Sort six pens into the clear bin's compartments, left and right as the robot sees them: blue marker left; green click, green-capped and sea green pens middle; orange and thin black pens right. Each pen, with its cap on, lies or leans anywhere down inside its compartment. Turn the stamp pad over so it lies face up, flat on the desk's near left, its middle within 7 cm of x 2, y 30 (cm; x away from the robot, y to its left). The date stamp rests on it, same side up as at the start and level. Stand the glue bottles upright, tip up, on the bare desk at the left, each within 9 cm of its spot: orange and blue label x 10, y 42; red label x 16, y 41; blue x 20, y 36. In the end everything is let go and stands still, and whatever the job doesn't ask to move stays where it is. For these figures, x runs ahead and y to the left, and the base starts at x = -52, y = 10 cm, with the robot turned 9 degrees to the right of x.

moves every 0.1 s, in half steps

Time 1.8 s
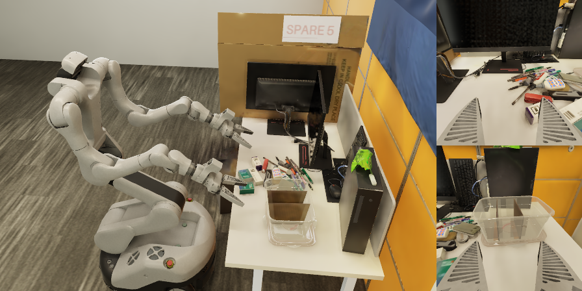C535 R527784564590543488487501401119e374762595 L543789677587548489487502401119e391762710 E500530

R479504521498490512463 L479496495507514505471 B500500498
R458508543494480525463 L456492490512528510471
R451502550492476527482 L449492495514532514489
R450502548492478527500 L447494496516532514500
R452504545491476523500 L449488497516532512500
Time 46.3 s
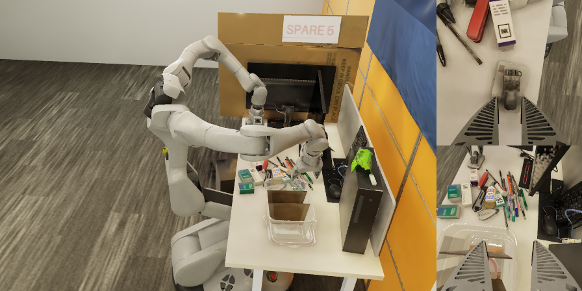C535 R592770576505590543599491506094e525676486 L543809693492600499400492497046e490663706 E500530

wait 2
L501458494
L505414487496500499500
L524424466487500493500
L534456444479500492500
L535472434477500493500
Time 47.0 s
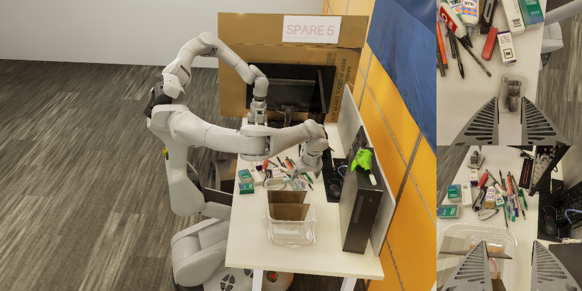C535 R592770576505590543599491506094e525676486 L547796685495599489400494499046e485659707 E500530

L532482435479500493500
L530490435477500493500
L533492433477500493500
L520496461487500495500
L519498459487500495500
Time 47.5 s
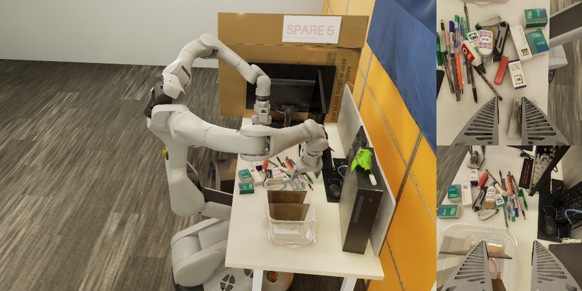C535 R592770576505590543599491506094e525676486 L553793671499596473400500500046e486662708 E500530

L529494441479500493500
L533496431477500493500
L519500459487500495500
L519502459486500497500e507526506
L531498441479500493500e511534504
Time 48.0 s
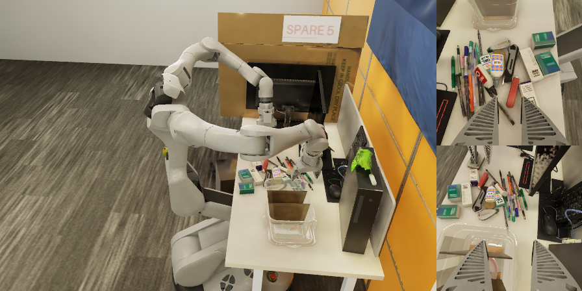C535 R592770576505590543599491506094e525676486 L561792657505591459400505501046e488666708 E500530

L524508434477500495500
L517504461486500497500
L517506459486502497500
L529504441481502494500
L528506436481500494500
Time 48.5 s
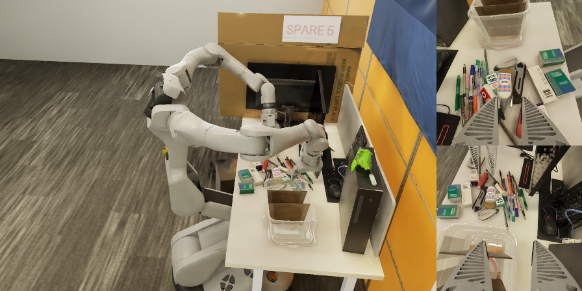C535 R592770576505590543599491506094e525676486 L567793644508583445400510501046e492673707 E500530

L517506457486500497500
L511514468492500498500
L511518470
L508518471496500499500
L509514477e509522498
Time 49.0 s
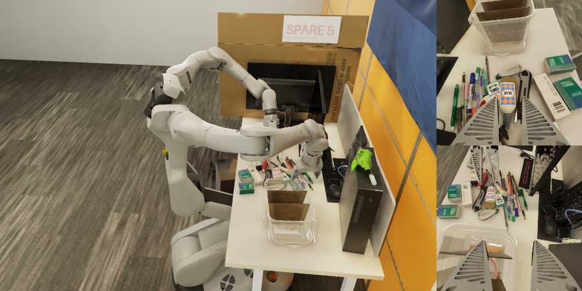C535 R592770576505590543599491506094e525676486 L569797636509580441401512501046e496677705 E500530

L508512481e506520499
L500518490498498502500
L504512493
L506506489
L507504487
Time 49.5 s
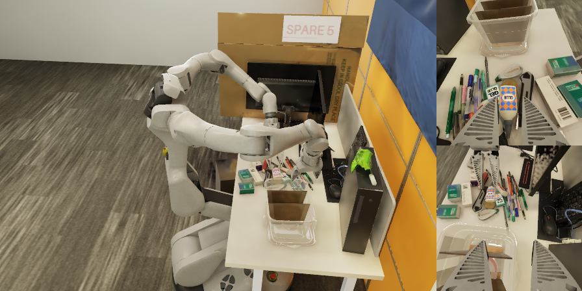C535 R592770576505590543599491506094e525676486 L569800633509579440401511500046e498680705 E500530

L507504487498500498500
L508504491
L505500495
L505498497
L505496497
L505496497
L505496497
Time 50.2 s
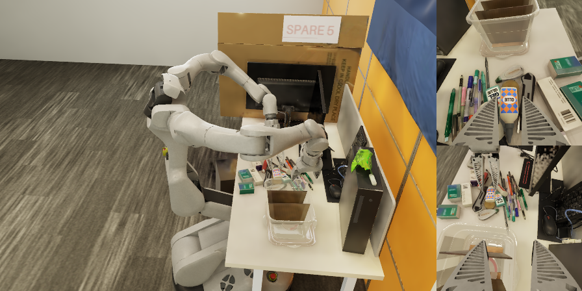C535 R592770576505590543599491506094e525676486 L570801632509579439401512500046e499681704 E500530

L502498498
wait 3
L502508498504500511500
L504518499508500520500
L505524497509500516500
L502522492504500509500
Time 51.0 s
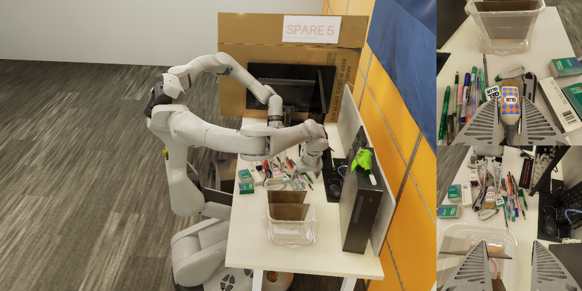C535 R592770576505590543599491506094e525676486 L571803631502582442400503501046e504682699 E500530

L499518494503500507500
L498512498
L499510496
L499510496
L499512496
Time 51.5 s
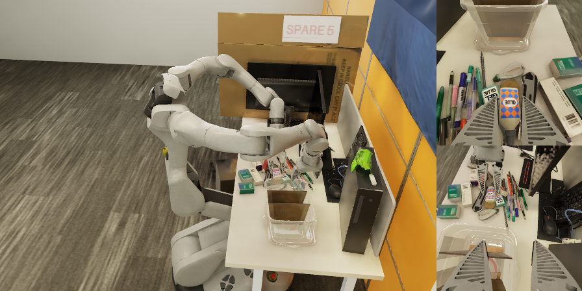C535 R592770576505590543599491506094e525676486 L571806629500582443400501501046e507683696 E500530

L501512496
L500508498
hold
L500504502
L499504504
L499504504
L499504504
L499502504
L499502504
L499502504
L499502504
L499502504
L499502504
L499502504
L499502504500498500492
L499502504500498500492
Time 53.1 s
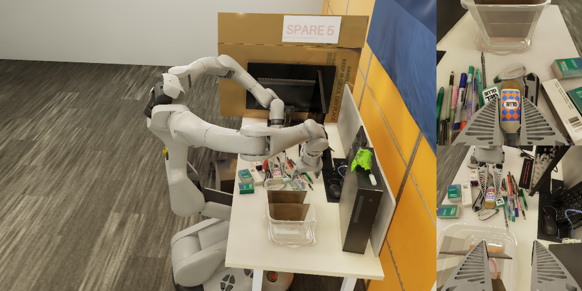C535 R592770576505590543599491506094e525676486 L571807628501582443400501500041e507684696 E500530

L497504503502500502484
L497502503502500502484
L498502502500500500484
L498502502500500500492
L498502502500500500492
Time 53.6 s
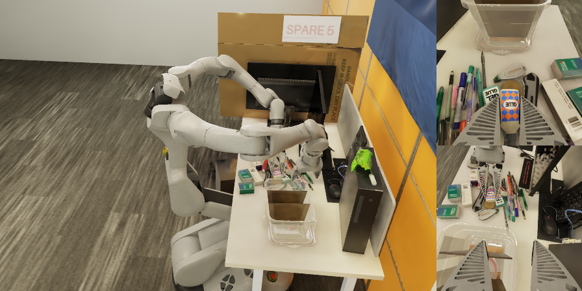C535 R592770576505590543599491506094e525676486 L571807629500582443400501500039e507683696 E500530

L497478503500500500492
L497452505
L501430515
L502424521
L500420527
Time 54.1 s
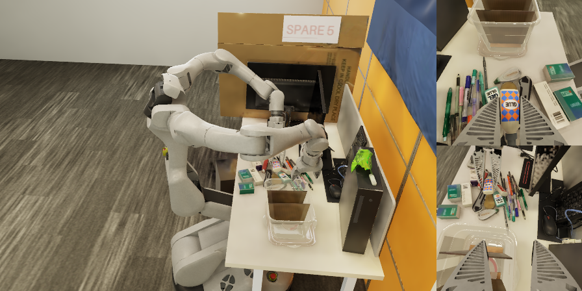C535 R592770576505590543599491506094e525676486 L570795632500582443400500501039e503677699 E500530

L500418531
L502448519
L505478505
L500494498
L501494496
L501494496
